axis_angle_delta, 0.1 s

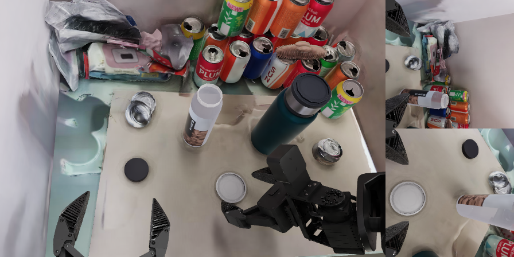R 315 5 57, 44 37 -82, 62 -78 -2, 92. L 273 236 226, 96 -13 -26, -14 -99 -2, 92. Camera 154 203 706, 42 -15 -89, -7 -99 14

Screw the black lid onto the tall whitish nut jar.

right position: 0.3 1.4 -0.3; rotation: -0.03 -0.04 1.00 2.0
